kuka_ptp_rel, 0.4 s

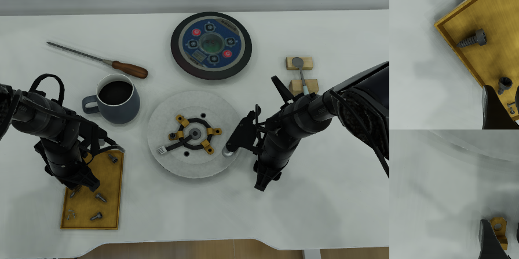R joints 27 138 -60 -5 16 -28, 289 -149 13, 0 -1 -100, 88 -48 0, 30. L joints -12 129 -54 12 27 12, 271 254 37, -14 10 -98, -61 -79 1, 26. Camera 8 34 863, 41 -4 -91, -5 -100 2

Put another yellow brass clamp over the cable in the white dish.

R: PTP_REL {A1 0.51, A2 0.57, A3 -0.31, A4 -0.14, A5 -0.26, A6 0.66}
R: GRIP(30.9)
L: GRIP(26.3)
